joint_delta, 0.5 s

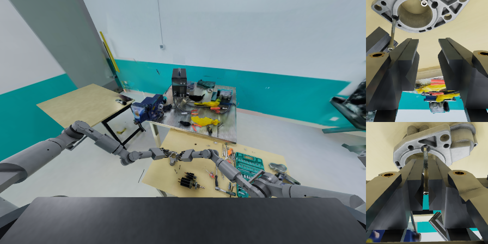R joints 121 -103 -97 -43 33 39 130, 545 58 82, 32 59 -74, -87 50 2, 4. L joints 30 62 35 -89 22 38 60, 563 137 123, 48 -48 -74, 71 70 0, 20. Torso joints 88. Base. Camera 105 1 959, 71 1 -71, 0 -100 -1

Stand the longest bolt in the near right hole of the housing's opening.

R504498503512504493492496 L500500500500500500500502 B500500500
